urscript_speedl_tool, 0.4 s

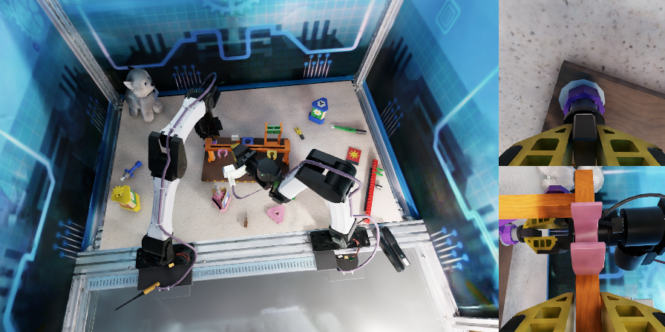R -74 835 511, -67 1 74, 0 -100 2, 14. L -176 921 619, 0 100 5, 95 -2 30, 12. Camera 982, -2 89 47, 100 2 0

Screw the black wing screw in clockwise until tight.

speedl(in_tool([0.000, 0.000, 0.000, 0.00, 0.00, 0.00]), a=5) # right
rq_move(255) # right
speedl(in_tool([-0.005, -0.005, 0.002, -0.03, 0.00, 0.50]), a=5) # left
rq_move(230) # left
